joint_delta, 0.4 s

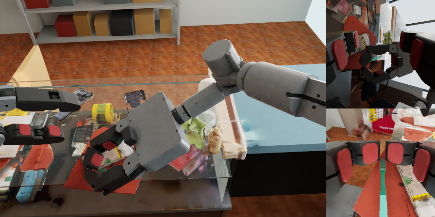R joints 11 106 116 31 -140 -68 81, 398 209 44, -19 84 -50, 98 22 -1, 2. L joints 15 65 -89 -94 -83 113 -69, 493 252 161, 40 -76 -51, 2 -55 83, 106. Camera -3 -2 676, 71 0 -71, -3 -100 -3

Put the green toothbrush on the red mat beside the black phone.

R486495531504467515496498
